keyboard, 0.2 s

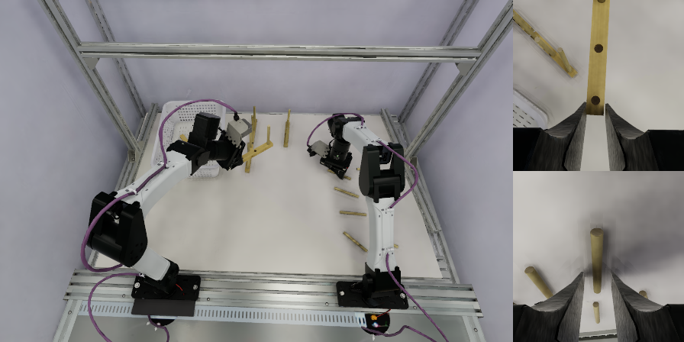R 317 915 605, 1 100 -2, 45 2 89, 26. L -65 735 547, 63 61 48, 61 -1 -79, 18. Camera 928, -1 83 56, 100 1 0

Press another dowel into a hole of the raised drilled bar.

R> x26 L> x18
